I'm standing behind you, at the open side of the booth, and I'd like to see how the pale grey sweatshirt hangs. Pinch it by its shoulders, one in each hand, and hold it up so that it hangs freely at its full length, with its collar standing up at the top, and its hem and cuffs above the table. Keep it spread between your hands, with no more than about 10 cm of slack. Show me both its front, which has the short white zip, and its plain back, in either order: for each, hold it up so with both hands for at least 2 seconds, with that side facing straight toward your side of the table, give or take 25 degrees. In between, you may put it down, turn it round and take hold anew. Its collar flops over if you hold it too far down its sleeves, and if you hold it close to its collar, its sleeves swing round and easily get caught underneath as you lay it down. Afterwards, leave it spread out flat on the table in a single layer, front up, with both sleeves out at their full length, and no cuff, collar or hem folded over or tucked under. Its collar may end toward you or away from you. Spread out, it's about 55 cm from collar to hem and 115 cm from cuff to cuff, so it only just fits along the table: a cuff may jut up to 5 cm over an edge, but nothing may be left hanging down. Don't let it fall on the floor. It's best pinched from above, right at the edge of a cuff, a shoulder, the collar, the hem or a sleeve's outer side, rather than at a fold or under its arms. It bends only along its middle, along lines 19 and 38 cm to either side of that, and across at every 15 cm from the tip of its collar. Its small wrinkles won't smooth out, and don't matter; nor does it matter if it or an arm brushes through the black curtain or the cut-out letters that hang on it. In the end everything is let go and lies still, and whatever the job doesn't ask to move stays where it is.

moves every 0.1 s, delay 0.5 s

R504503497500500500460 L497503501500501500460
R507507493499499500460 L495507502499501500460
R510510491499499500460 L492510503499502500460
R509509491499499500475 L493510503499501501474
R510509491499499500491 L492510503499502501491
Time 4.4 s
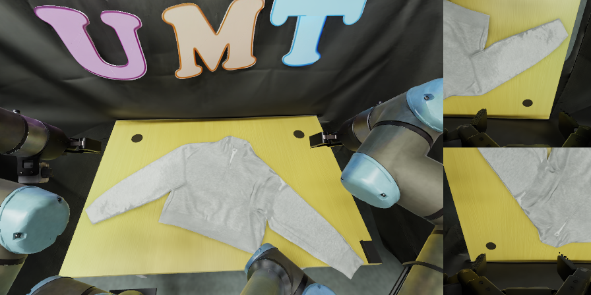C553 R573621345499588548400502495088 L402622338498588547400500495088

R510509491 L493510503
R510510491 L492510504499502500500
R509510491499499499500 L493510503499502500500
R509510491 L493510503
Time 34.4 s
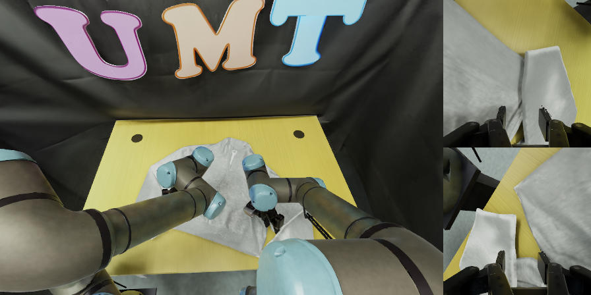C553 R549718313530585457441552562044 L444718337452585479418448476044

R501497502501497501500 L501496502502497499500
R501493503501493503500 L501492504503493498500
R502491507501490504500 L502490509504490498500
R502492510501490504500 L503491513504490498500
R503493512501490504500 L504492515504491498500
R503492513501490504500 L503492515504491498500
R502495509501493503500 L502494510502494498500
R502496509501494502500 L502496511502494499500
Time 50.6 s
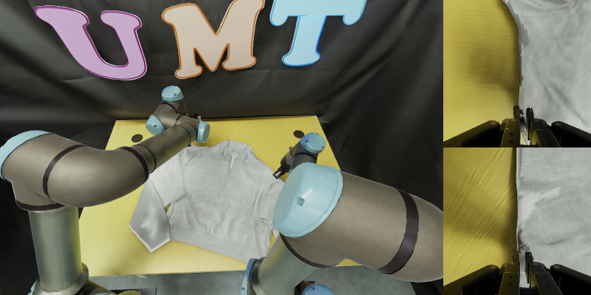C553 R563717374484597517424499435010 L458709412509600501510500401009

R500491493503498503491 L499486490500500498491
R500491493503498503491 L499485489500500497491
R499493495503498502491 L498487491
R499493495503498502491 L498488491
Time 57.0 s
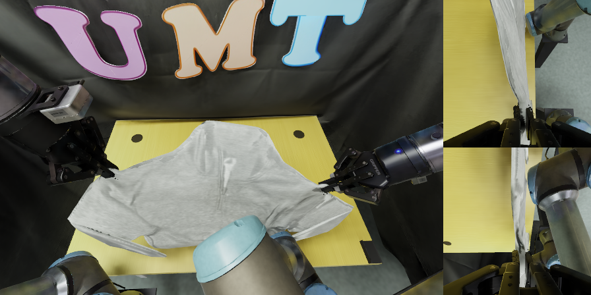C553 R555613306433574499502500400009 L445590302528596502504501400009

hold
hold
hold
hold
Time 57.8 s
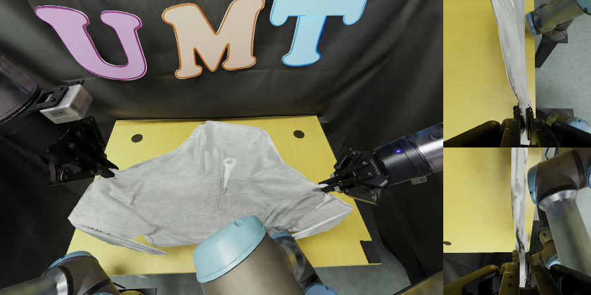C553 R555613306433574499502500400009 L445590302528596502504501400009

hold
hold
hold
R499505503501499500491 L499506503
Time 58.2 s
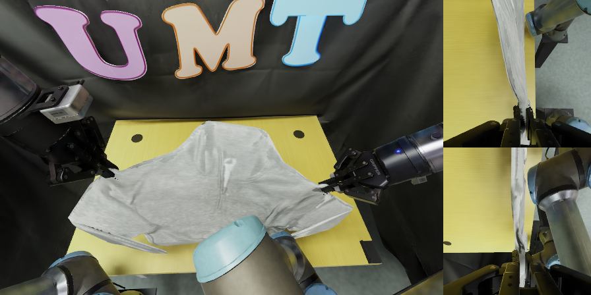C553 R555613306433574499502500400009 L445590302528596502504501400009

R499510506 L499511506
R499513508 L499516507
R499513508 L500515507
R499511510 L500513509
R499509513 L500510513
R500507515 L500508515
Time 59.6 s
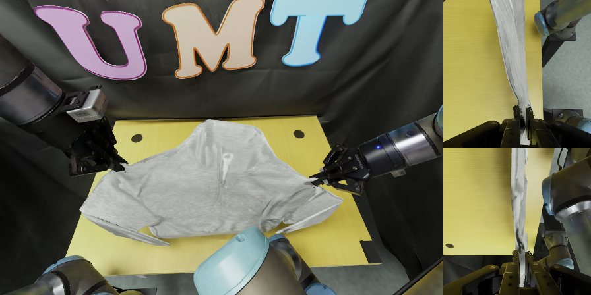C553 R555620314433574499503501400009 L445598310528596503504502400009

R500505516 L500506515
R500505516 L500506516
R500505516 L499506516
R500505517501500499491 L499506516
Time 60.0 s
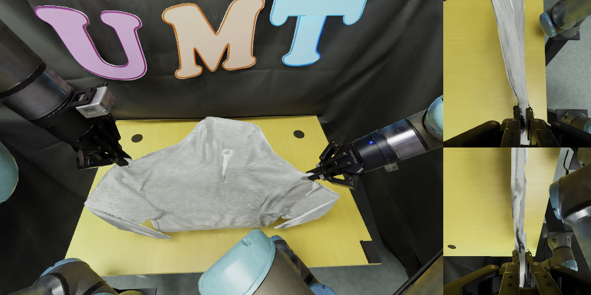C553 R555623320433574499503501400009 L445601316528596503504502400009

R500504515 L500505514
R500505514 L500506514
R500506514 L500507514
R500508515 L500508515
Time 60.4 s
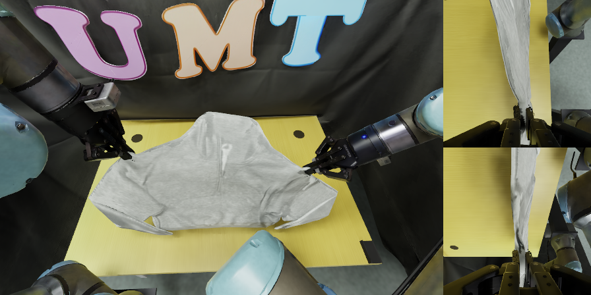C553 R554625325432574499503501400009 L444603321528596503504501400009

R500508515 L500509515
R499508515 L500509515500500501492
R499507515 L500509515
R499508515 L500509515
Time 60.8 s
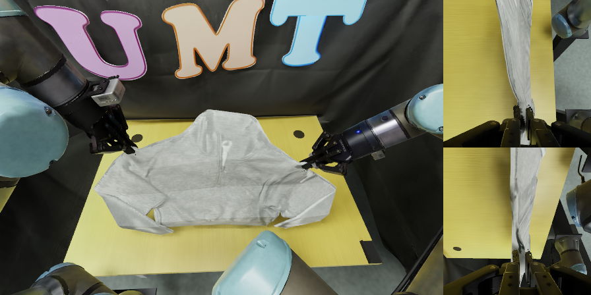C553 R554626330433574499503502400009 L444604326528596503504501400009

R500507513 L499508513
R500508512500501500491 L499509511
R500509512 L500510511
R499511512 L500512512
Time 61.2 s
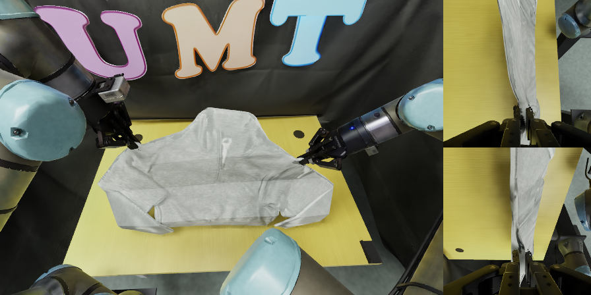C553 R554629336433574500503502400009 L444607332527596503504502400009

R499511512500501501491 L500512513
R499511512 L499513513
R500511513 L500513513
R500511513500501500491 L500513512
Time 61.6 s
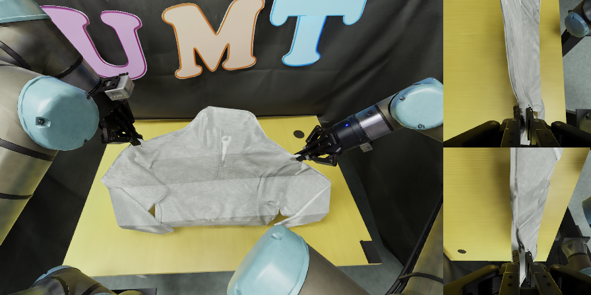C553 R554632340433574500502502400009 L444610336527596503504502400009

R500510511 L500511510
R499510509 L499512510
R499512509500501500491 L499513510500499500492
R499513509 L500514510
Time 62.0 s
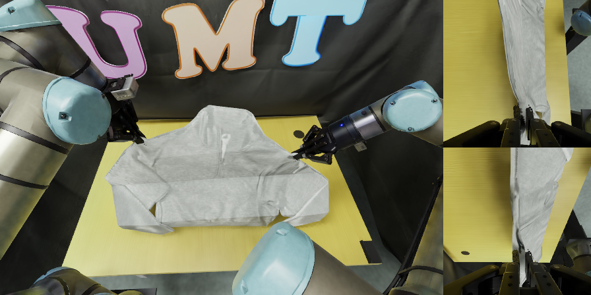C553 R554636345433574501501502400009 L444614341527596503504502400009

R499514510500502500491 L500514510
R500513509 L499515510
R500513510 L499515510
R500513509499501500491 L499515510
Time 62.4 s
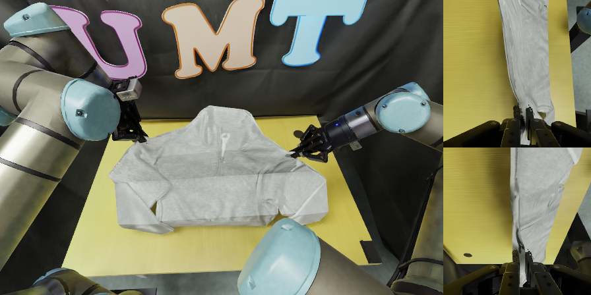C553 R554639348433574502500502400009 L443617344527596503504502400009

R499512508 L500513509
R499512508499502500491 L500513509
R499512508 L500513509499499500492
R499513509500502500491 L499515510
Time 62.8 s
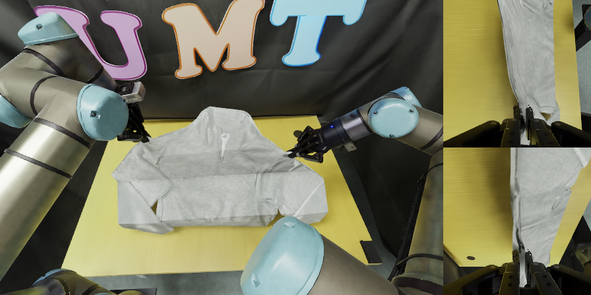C553 R553644351433574503498503400009 L443621348527596504505502400009

R500513508500502500491 L499515510
R500513509 L500515510
R500513508499502500491 L500514510
R499514509 L500515510499499500492
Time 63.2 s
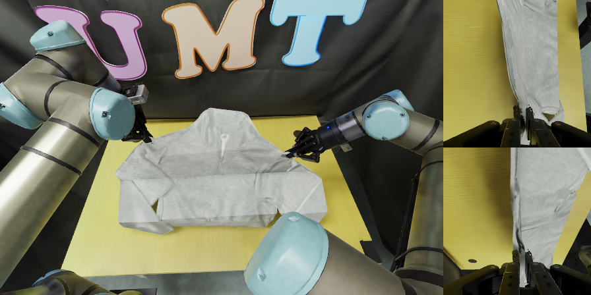C553 R553648354433574503497502400009 L443626352527596504505502400009

R499512507499502500491 L499513508
R499511509 L500512509
R500509509500503500491 L499511511
R500510512 L500512513
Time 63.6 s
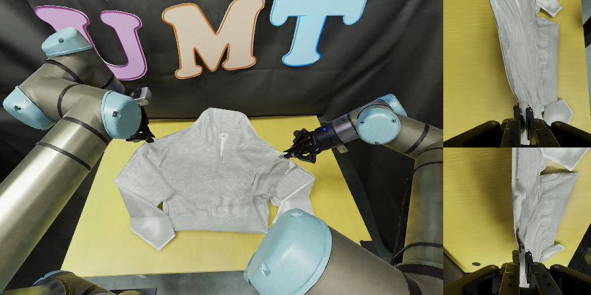C553 R553653357433575505495502400009 L443630355527596503506502400009

R499510511500503499491 L499512513500499500492
R499511512 L500512513
R499511511500502499491 L499512513
R500511512500502500491 L499512513
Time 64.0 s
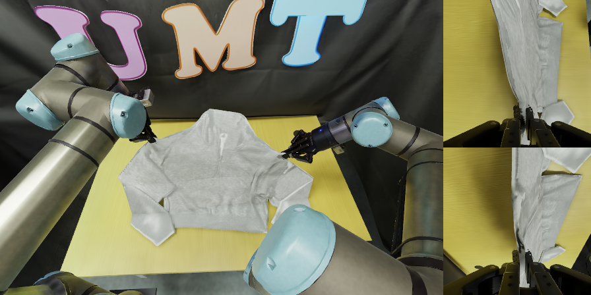C553 R553657360434575506493501400009 L443635359527596503507501400009

R499509510 L499510511499499501492
R499508510500502500491 L499509512
R499508511500502500491 L499509512
R500508512500503500491 L499510514
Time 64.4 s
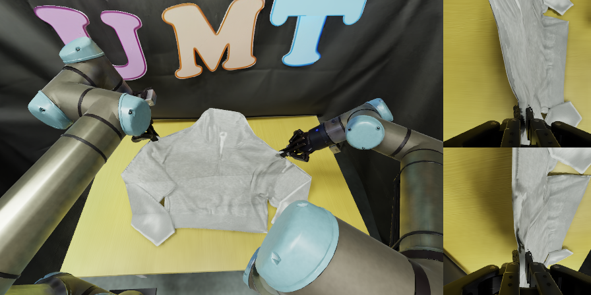C553 R553661364435575508490501401009 L443639364527596504508502400009

R500509513500503500491 L500510514500499500492
R499508512 L500509515
R499509513500502499491 L500509514
R499508513500502499491 L499509515501499500492
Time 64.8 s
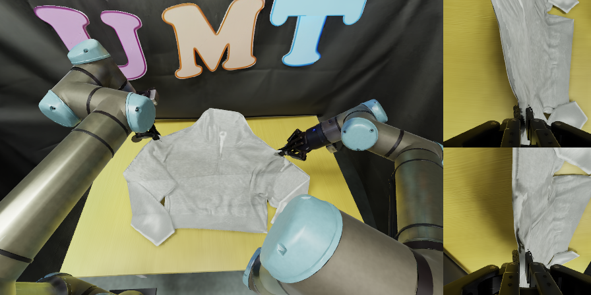C553 R553664368435576509488502401009 L443642368526596503509501400009

R499507512500503500491 L499509512
R499508510500503500491 L499510512
R499509510 L499511511
R499510511499502499491 L499512513499499501492
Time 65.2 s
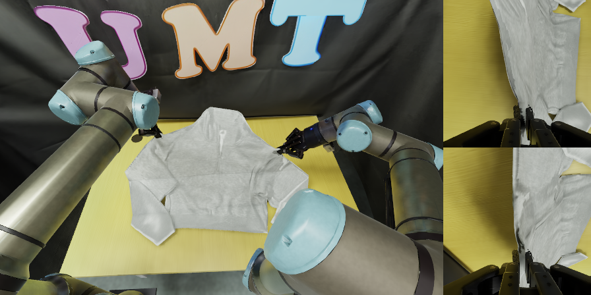C553 R553667372436576511484502401009 L443645373526596504510501400009

R499510511499502499491 L499511514
R499509511499503499491 L499511514
R500509511500503499491 L500511514500499500492
R499510511500503500491 L500511513
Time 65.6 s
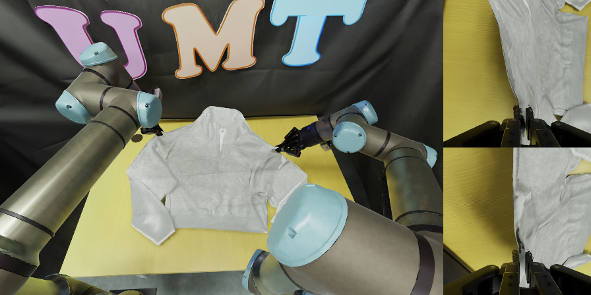C553 R553669376436576513482502402009 L442648377526596505511502401009

R499509509 L500510511
R499509509499502500491 L499510511500499500492
R499509509499503499491 L499511512
R499510510499504499491 L499512513499498501492
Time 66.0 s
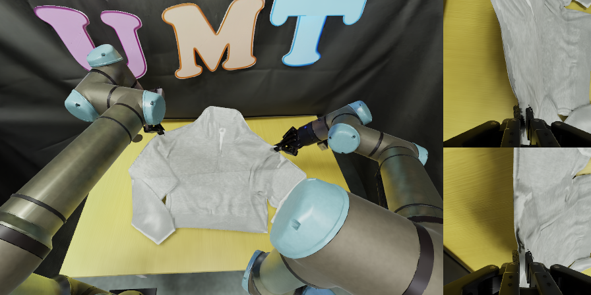C553 R552673380438577515478502402009 L442652382525597505512502401009

R499510510500503499491 L499512513
R499510510499503499491 L499512512
R499510510 L500512512
R499510510499503499491 L500512513500499500492
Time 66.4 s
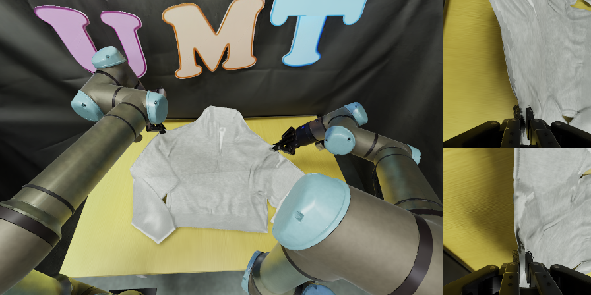C553 R552676384439577517475501403009 L442655387525597505513502401009

R499509508 L500511511
R499508509499503499491 L499511511
R499510508499503499491 L499511511499499501492
R499510509498503498491 L499512513
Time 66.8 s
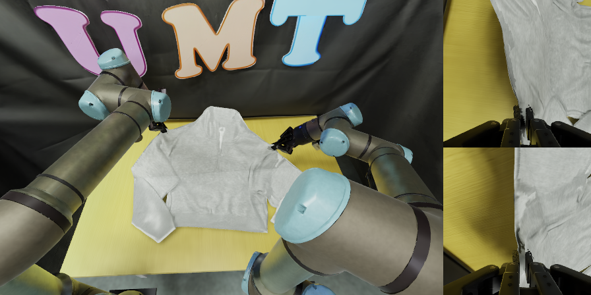C553 R552680387441579519472501404009 L442659391524597505514501401009

R499510509499503498491 L499513512
R499510509498502499491 L499513512499499500492
R500510510499503499491 L499513512
R500510509499503499491 L500512512499498500492
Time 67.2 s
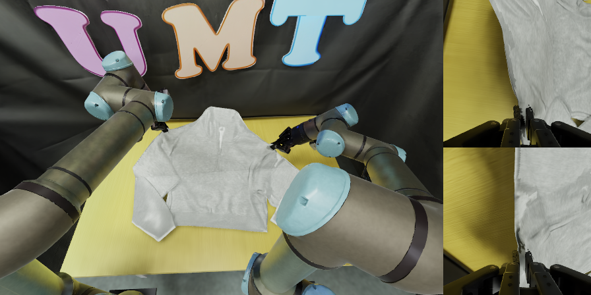C553 R552683390442579520469501405009 L442663395524597505515501401009

R500508508499503498491 L500511510
R499508508 L500510511499499501492
R499507510499502499491 L499510513
R499507513500502499491 L499510514500499501492
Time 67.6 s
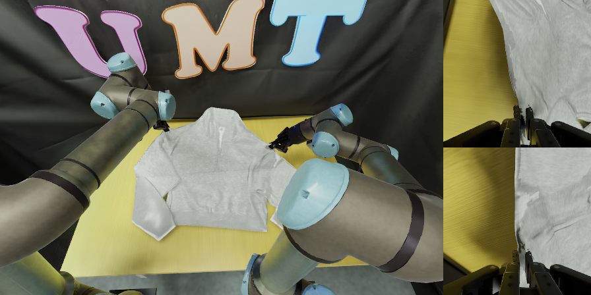C553 R552686393445581521465500406009 L441667399523597505516501401009

R499507513500503498491 L499511514
R499507513499503498491 L499510514500498501492
R499507512499503498491 L499510515
R500507512499503499491 L499510514
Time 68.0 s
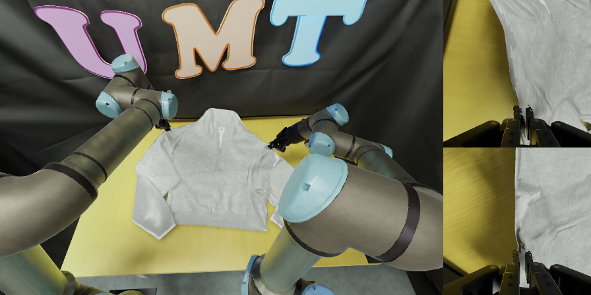C553 R552690396447582521462499407009 L441671404523597504518500402009

R500507510 L499510512
R500506511500502499491 L499509512500499501492
R499506512500502498491 L499509513
R499506514500503497491 L499509515501498501492
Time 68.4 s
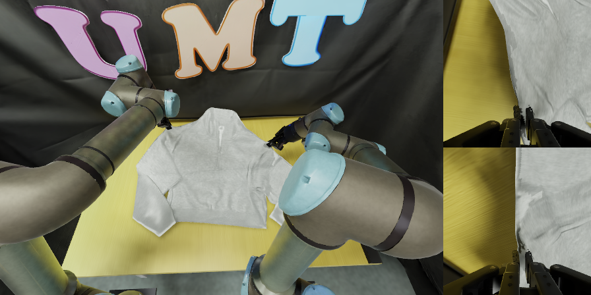C553 R552692400449583522460500409009 L441673408522597505519501402009

R499506513499502498491 L500510515
R499506513500502498491 L499510515
R499506513500502498491 L499510515500499501492
R499507513500503498491 L499509514
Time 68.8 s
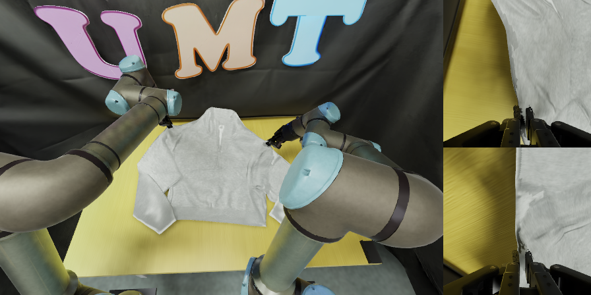C553 R552694404451584523457500410009 L441677413521598505520501402009

R499505512 L499508512
R500506511499502499491 L500509512500499501492
R500506511499502498491 L499510513
R499507512498502498491 L499511514
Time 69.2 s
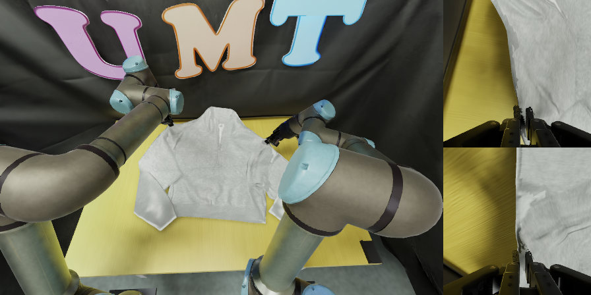C553 R551697409454586524454501411009 L441680419521598506521502402009

R499506512499502498491 L499511514499499501492
R499507512499502498491 L499511513
R500507511499503498491 L499512513
R500507512498502498491 L499512513500499501492
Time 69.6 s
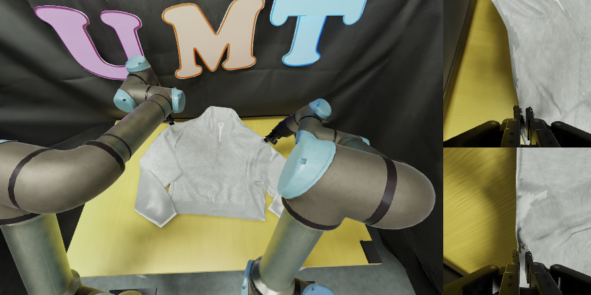C553 R551698412456586525452501412009 L441682423520598507522502403009

R499506510498502498491 L499510512
R499507509498501498491 L499511511498499501492
R499508508497502498491 L499512510497499501492
R500508509496501499491 L499514510496499501492
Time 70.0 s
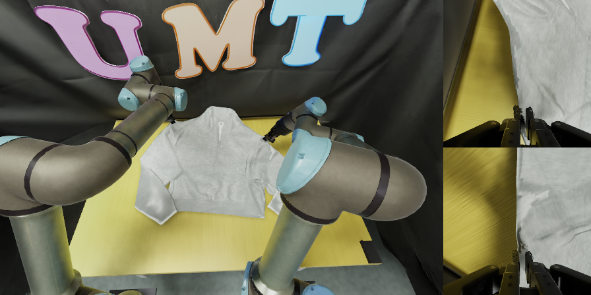C553 R551701417460588525449501414009 L440685429518598507524502403009

R499508509495501499491 L498514510496499501492
R500508508496501498491 L499515510496500501492
R499509508496502498491 L499515510496499501492
R500509508496502498491 L499515510497499501492
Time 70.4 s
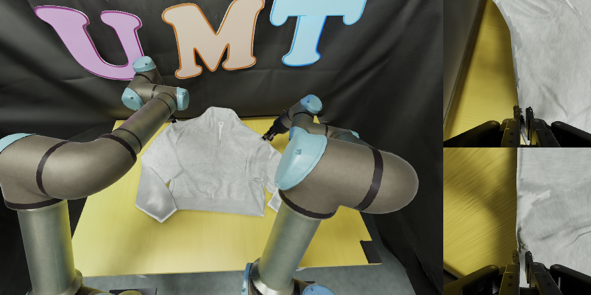C553 R551703420463590524448501415009 L440689433517598506524502403009

R499508508496501499491 L498513509497499501492
R497507510497499498491 L496513503498497501492
R496507512498497497491 L494512496499495501492
R495507515499496496491 L492513492500493502492
